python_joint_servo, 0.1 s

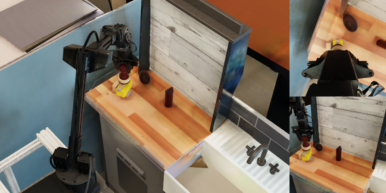R joints 36 33 -7 0 57 10, 337 243 117, 11 6 -99, 45 -89 -1, 30. Camera -250 -575 1088, 42 52 -74, 77 -63 0
arm.servo_j([0.628, 0.569, -0.129, -0.005, 0.993, 0.166])
arm.gripper.move(0.030)

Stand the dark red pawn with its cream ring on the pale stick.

arm.servo_j([0.629, 0.574, -0.123, -0.007, 0.987, 0.168])
arm.gripper.move(0.017)
